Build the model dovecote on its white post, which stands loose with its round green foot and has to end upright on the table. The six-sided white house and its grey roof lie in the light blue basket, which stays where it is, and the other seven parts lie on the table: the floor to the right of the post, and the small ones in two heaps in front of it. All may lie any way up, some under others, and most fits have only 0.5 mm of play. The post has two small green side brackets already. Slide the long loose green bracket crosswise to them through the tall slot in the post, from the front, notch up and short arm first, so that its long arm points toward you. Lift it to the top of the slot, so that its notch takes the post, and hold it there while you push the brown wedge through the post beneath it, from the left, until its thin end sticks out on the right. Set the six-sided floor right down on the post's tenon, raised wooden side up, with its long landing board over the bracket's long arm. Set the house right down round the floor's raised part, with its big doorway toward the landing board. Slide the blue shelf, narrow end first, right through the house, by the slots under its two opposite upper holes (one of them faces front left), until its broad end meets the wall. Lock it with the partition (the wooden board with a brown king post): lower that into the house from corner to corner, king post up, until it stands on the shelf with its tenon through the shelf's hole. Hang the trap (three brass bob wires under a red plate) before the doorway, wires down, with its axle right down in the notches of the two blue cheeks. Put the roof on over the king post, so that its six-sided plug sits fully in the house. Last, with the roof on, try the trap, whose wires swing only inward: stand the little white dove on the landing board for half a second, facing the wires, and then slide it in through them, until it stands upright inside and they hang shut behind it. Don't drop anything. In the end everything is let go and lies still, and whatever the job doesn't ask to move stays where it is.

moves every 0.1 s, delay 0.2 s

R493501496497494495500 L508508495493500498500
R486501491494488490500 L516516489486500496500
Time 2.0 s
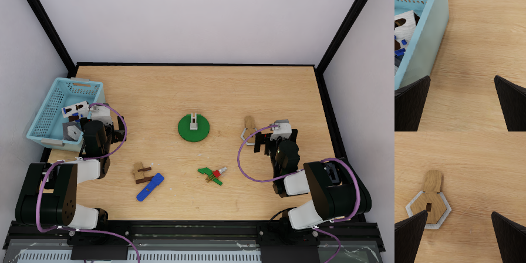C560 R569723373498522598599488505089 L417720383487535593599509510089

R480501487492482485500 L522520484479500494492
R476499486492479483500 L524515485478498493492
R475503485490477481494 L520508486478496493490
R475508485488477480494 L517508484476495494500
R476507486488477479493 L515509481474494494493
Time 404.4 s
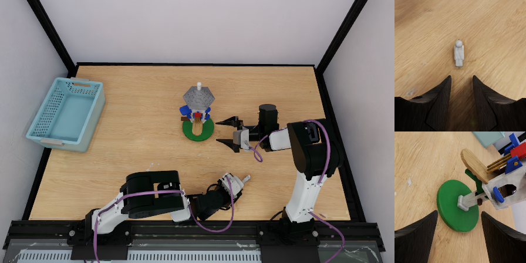C560 R520723374401514502491432573060 L541737330578521559561502420029

L508498512
L508499512
L508501511
L508501510
L507501509
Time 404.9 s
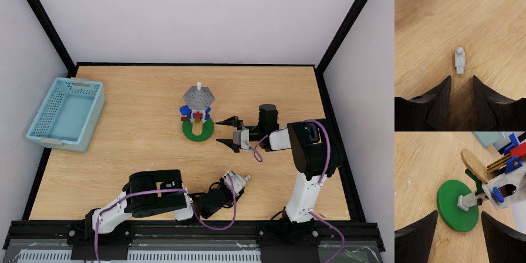C560 R520723374401514502491432573060 L543737332577519560561501421029

L504501507
L504501506
L504501506
L504501506
L503501506
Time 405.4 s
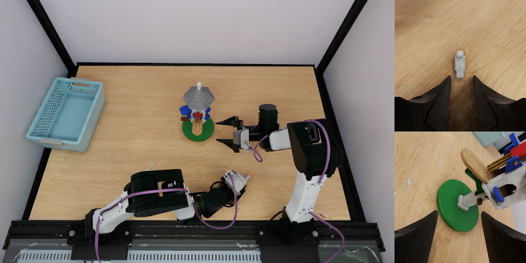C560 R520723375401515502492432572060 L544737333577519561562501421029

L501501504
hold
hold
hold
hold
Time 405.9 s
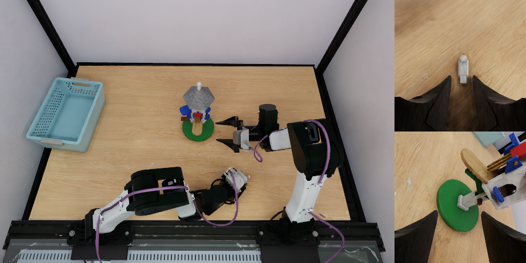C560 R520723375401515502492432572060 L544737335577519561562500422029

hold
L500501497500500501492
L501501496500500501492
L500501496500500501491
L499501496
L499501497500499501480
L498501498500499501482
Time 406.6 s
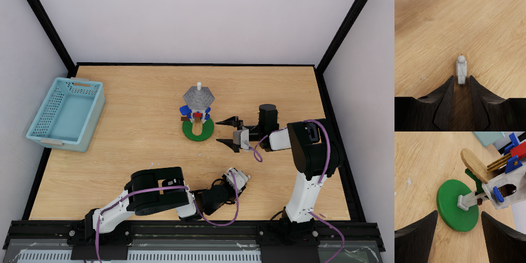C560 R520723375401515502492432572060 L545737335578519560561500421020

L498501499500499501489
L498501499500499501492
L498501499500499501492
L498501499500499501492
L498501499
L498501499
L498501499
L498501499
L498501499
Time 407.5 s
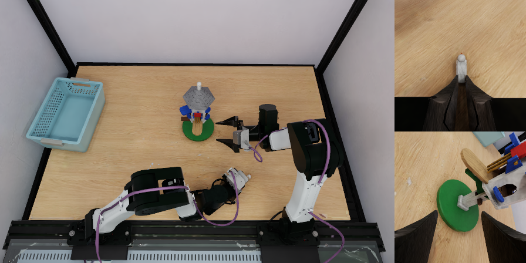C560 R520723375401515502492432573060 L545737335578519560561500421009

L498501499
L498501499
hold
hold
hold
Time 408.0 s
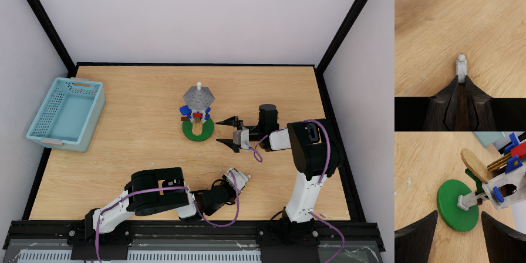C560 R520723375401515502492432573060 L545737335577519561562501421009

hold
hold
hold
L498493500
L497485501
L482472505500492500492
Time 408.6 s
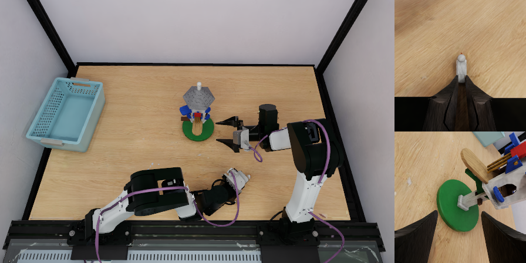C560 R520723375401515502492432573060 L545737335577520561562501421009

L470459510500485498492
L458446515501478495492
L455436517502474492492
L451436521502471491492
L447442525501470492492
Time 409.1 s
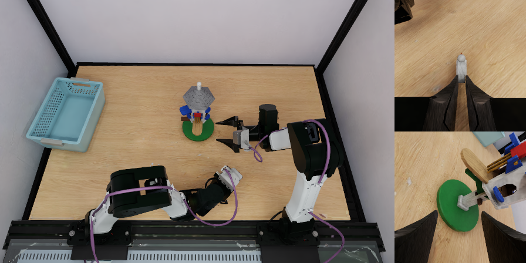C560 R520723375401515502492432573060 L531728336566525571572506431009

L446451530501469493492
L445457534500469495492
L453466538500470496492
L457473544500472496492
L468475543501475495492
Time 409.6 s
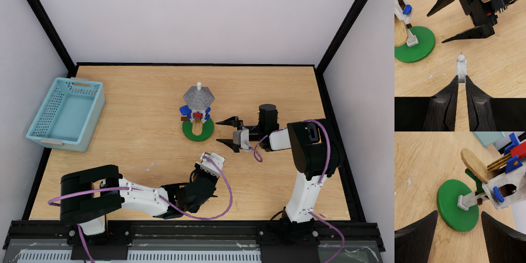C560 R520723375401515502492432573060 L515710342544521587589505454009

L480476545502478494492
L489475544502481492492
L495476543503484490492
L497483538503486491492
L500491527502491493492
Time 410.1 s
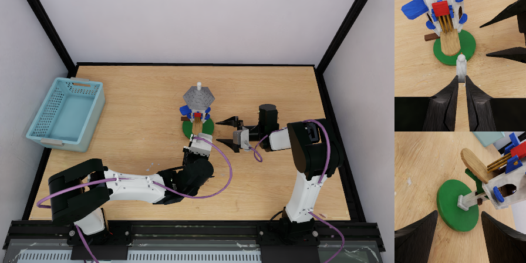C560 R520723375401515502492432573060 L502705356519522596597508478009

L502494523502493494492
L504493522503494493492
L505492524503495492492
L505492523503495491492
L507489520504496491492
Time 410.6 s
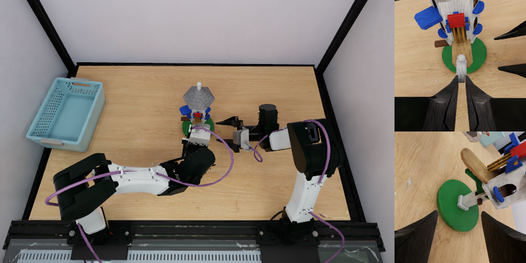C560 R520723375401515502492432573060 L500706364511523597599510487009

L510488519504497490492
L511487520505497490492
L511488522505497489492
L510487522505497489492
L511485519505498489492
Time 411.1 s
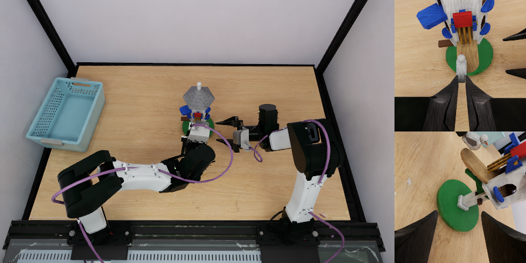C560 R520723375401515502492432573060 L498708366508524597599511490009

L512484516505499489492
L514483514505500489492
L514483513504500490492
L513484513504500490492
L513485513504500490492
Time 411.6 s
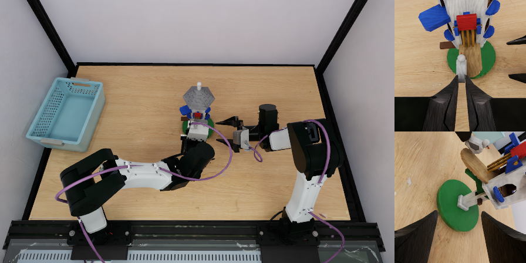C560 R520723375401515502492432573060 L498709368506523597599510491009

L511487512504500491492
L508491508503500493492
L505495504502500496492
L504496501501500497492
L502497500
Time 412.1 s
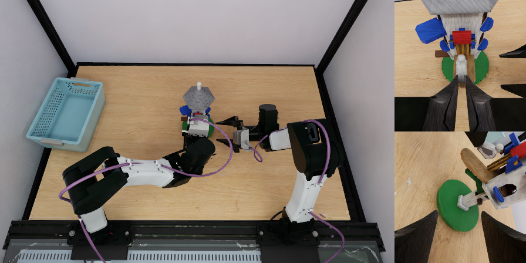C560 R520723375401515502492432573060 L500706371507520598600503492009

hold
hold
hold
hold
hold
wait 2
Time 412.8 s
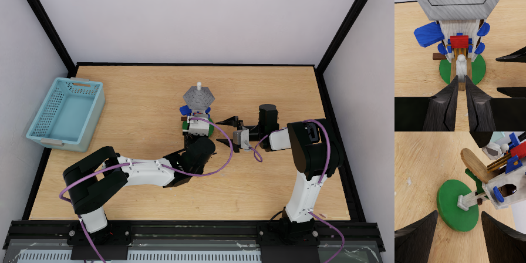C560 R520723375401515502492432573060 L501705371508519598600501492009

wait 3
L499504499
L499507499
L498507499
L498510499
L498512498
L498512498
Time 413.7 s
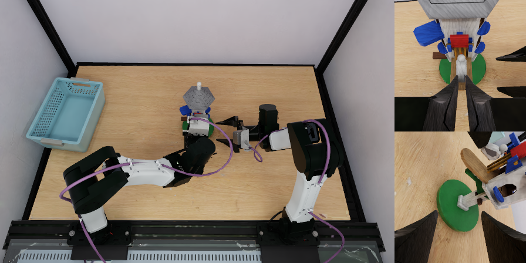C560 R520723375401515502492432573060 L501705371508519598600501492009

L497511498
L496510499
L495511498
L495512498
L495513497
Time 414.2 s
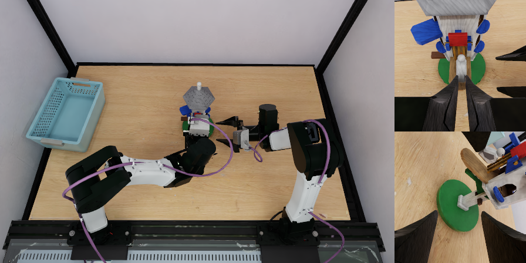C560 R520723375401515502492432573060 L502706372508519598600501492009

L495513498
L495511498
L495510498
L495509497
L495509497
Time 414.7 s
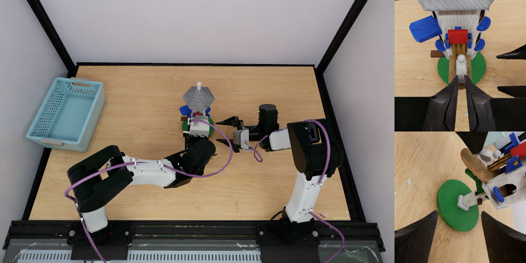C560 R520723375401515502492432573060 L502707372508519598600501492009

L495509497
L496508498
L498504499
hold
hold
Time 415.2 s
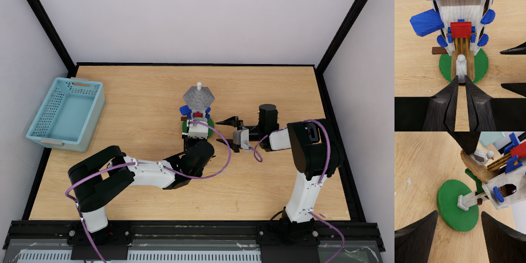C560 R520723375401515502492432573060 L500710371508520598600502492009

hold
hold
hold
L499500500500500501517
L499500500500500501517
L499500500500500501515
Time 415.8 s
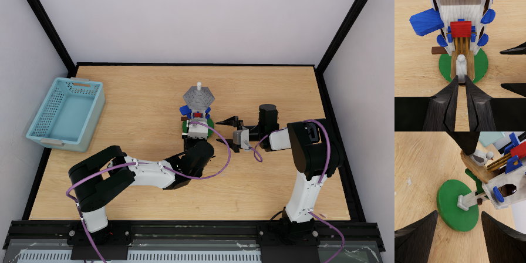C560 R520723375401515502492432573060 L500710371508519598600501492009

hold
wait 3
L500499499501500500500
L501499498502500500500
L501498498
L501497499504500500500
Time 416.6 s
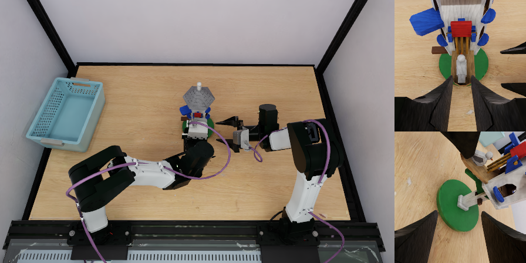C560 R520723375401515502492432573060 L500710371508519598600501492025

L502498499504500500500
L502499498505501501500
L503500498505501501500
L503500497505501501500
L504498497505501500500
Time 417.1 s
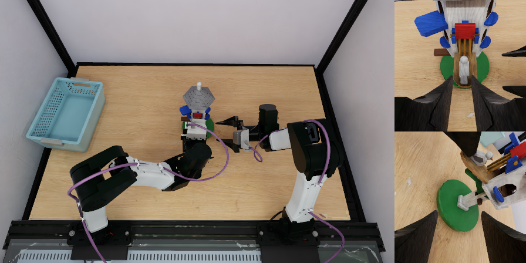C560 R520723375401515502492432573060 L499709371507515599600501493025

L504498498505501500500
L504498498505501500500
L504498498505501500500
L504499497505501501500
L504498497505502501500
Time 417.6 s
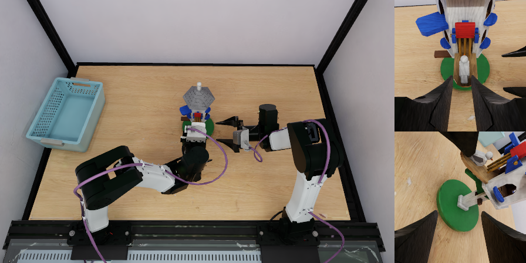C560 R520723375401515502492432573060 L499710371507510599600501493025

L504498497504502501500
L504498498504502500500
L505498498503502500500
L505500498503502500500
L504501498
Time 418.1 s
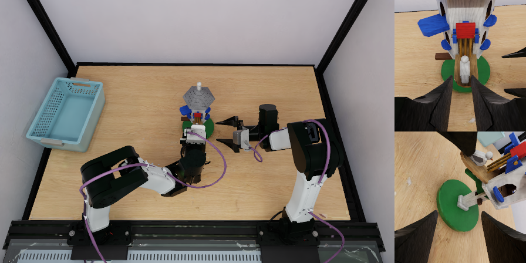C560 R520723375401515502492432573060 L499709371507505600600501493025

L502501498502501501500
hold
hold
hold
hold
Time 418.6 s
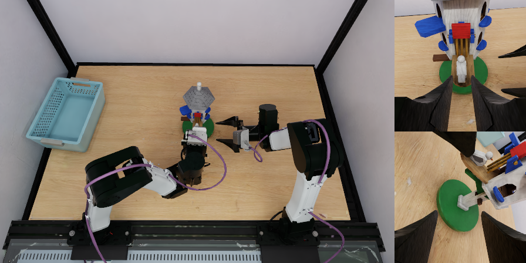C560 R520723375401515502492432573060 L500709370509502600600502491025

L500502500
L500502500
hold
hold
hold
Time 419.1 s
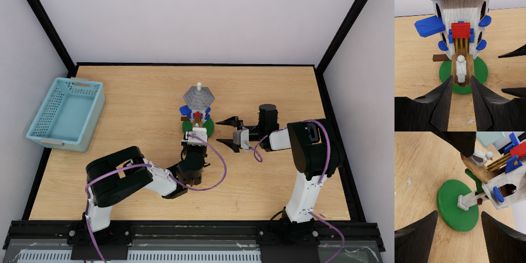C560 R520723375401515502492432573060 L500709370509502600600502491025

hold
L500500500500500500495
L500501500500500500495
L500501500500500500492
L500501500500500500495
L500501500500500499481
L500500500500500499484
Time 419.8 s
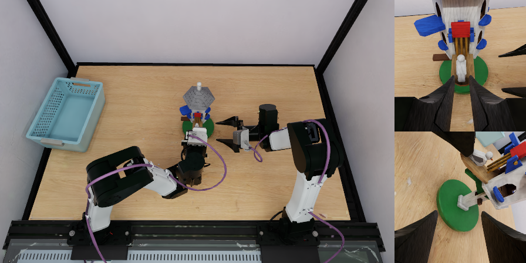C560 R520723375401515502492432573060 L500710370509502600600502491017

L500500500500500499491
L500500500500500499492
L500500500500500499492
L500500500500500499492
L500500503
L499500505
L500500506
L500499507
L502499508
L502499509
L502499511
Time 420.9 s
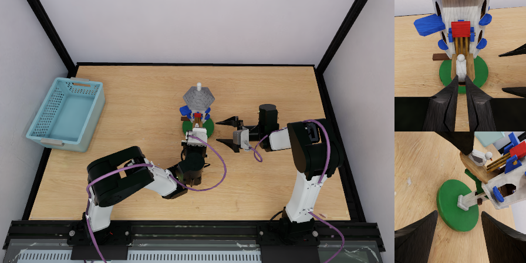C560 R520723375401515502492432573060 L500710370509502600600502491009

L502499513
L502499514
L503499515
L503499514
L503499514
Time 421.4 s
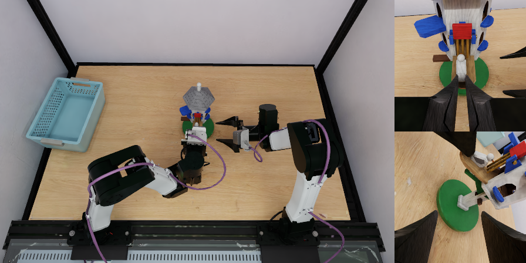C560 R520723375401515502492432573060 L500710371508502600600501492009

L503499512
L503499510
L504499509
L504499508
L504499508
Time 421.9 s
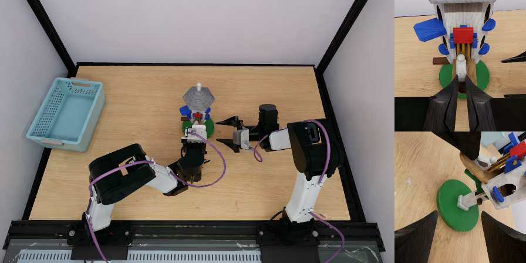C560 R520723375401515502492432573060 L500710373508502600600501492009

L503499508
L503499507
L502499504
L502500501
hold
hold
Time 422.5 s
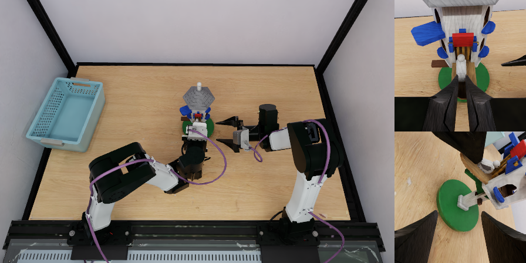C560 R520723375401515502492432573060 L501710375508502600600501492009

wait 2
L501499502500500501492
L501499503
L501499505500499500492
L501499506
L500499506
L500499505501498500492
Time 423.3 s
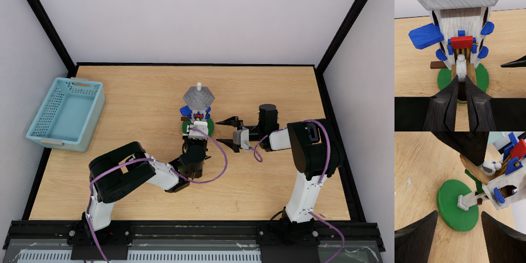C560 R520723375401515502492432573060 L501710376508503600600502492009

L500499505501497500492
L500499505501497500492
L499499505500497500492
L498499505500497500492
L497499504500497500493
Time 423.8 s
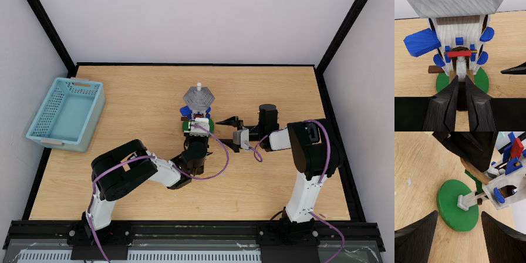C560 R520723375401515502492432573060 L502710379508503600600502492009

L497499502501497499493
L497500500501497499493
L497499499
L497499499
L497499498
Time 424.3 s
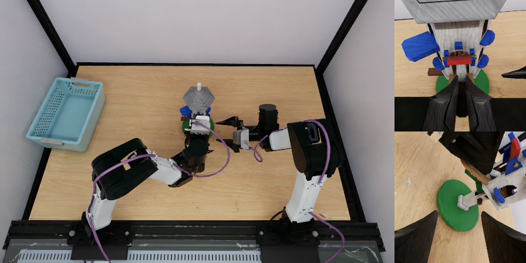C560 R520723375401515502492432573060 L502710380507503600600503493009

L498499498
L498499498
L498499498
L498499498
L498499499
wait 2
